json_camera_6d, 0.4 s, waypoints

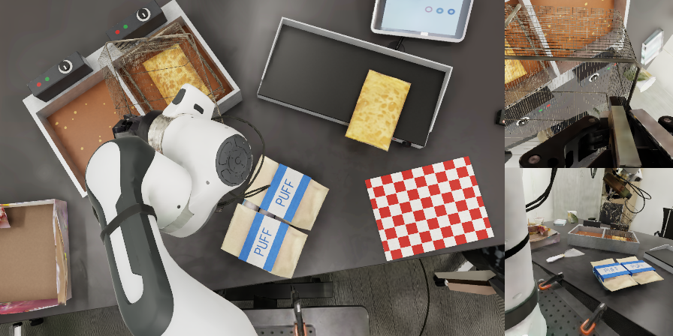R -245 -96 748, -65 -25 72, -76 33 -57, 5. Camera 1072, -5 -13 -99
{"arm": {"position": [-0.245, -0.096, 0.748], "rotation": [0.093, 0.909, 0.406, -0.756, 0.330, -0.566], "gripper": 0.005}}

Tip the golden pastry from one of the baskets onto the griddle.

{"arm": {"position": [-0.302, -0.090, 0.762], "rotation": [0.221, 0.883, 0.415, -0.820, 0.398, -0.412], "gripper": 0.000}}
